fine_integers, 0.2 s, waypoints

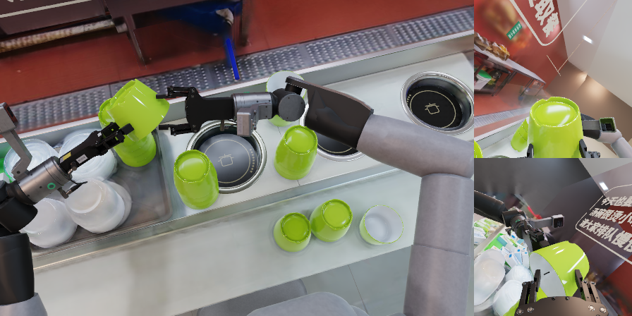R 521 102 444, 15 98 14, 71 -20 67, 54. L 523 188 429, 34 -94 8, -72 -21 66, 70. Camera 121 76 1047, 39 -12 -91, -30 -96 0
52076,10242,44380,-8348,-15827,-19371,5364,52270,18840,42884,15221,-3887,9581,7040

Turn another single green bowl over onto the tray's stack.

52086,11516,43088,-8682,-16601,-17573,6221,53181,19304,43111,15545,-4635,10259,7040
